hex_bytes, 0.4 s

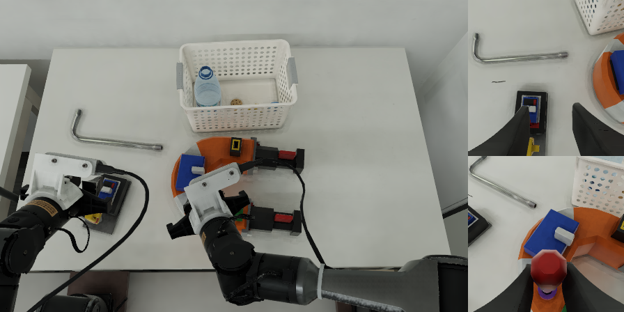R -58 667 196, -30 67 68, 92 0 40, 22. L -254 628 211, 11 75 66, 99 0 -17, 33. Camera 856, 1 92 39, 100 -1 0

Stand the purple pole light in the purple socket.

7D5807831800800800EB08008008008008008009E0
